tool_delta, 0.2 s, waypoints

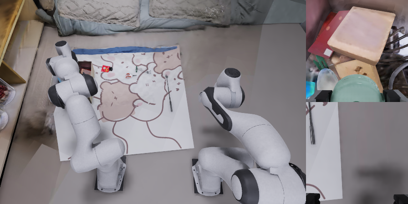R 366 909 484, 2 100 -2, 100 -2 -1, 78. L -578 1088 836, -5 100 -3, 46 0 -89, 52. Camera 1219, 1 88 47, 100 -1 0

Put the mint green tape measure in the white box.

L503498495499506502496
